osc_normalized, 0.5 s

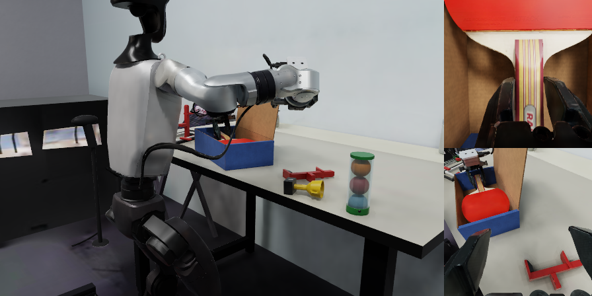R 246 -273 206, 58 73 -36, 78 -62 -1, 73. L 325 80 48, -13 -42 -90, -95 30 -1, 26. Camera -491 -902 317, 62 75 -23, 77 -64 0

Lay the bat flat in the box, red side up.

[0.000, 0.000, 0.000, 0.000, 0.000, 0.000, -0.84, 0.001, 0.001, -0.087, -0.010, 0.003, -0.001, 0.96]
